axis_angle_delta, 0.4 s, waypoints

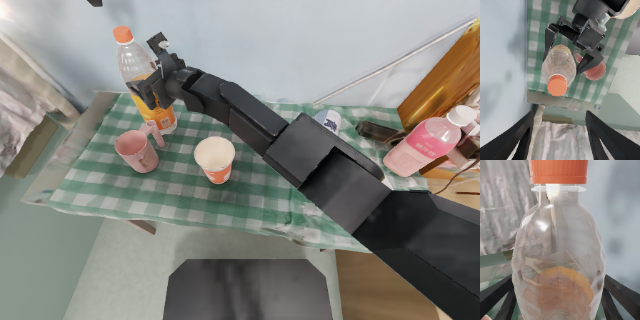R 637 249 190, 44 89 -9, 89 -45 -4, 80. L 639 257 358, 1 0 -100, -100 -7 -1, 57. Base. Camera 220 23 521, 50 0 -87, 0 -100 0

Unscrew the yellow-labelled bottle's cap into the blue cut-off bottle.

right position: 0.1 0.1 -0.7; rotation: -0.30 -0.76 0.58 1.3; gripper: 7.0
left position: 0.5 -0.6 -1.1; rotation: 0.13 -0.04 -0.99 4.1; gripper: 5.8
base: 0.0 0.0 0.0
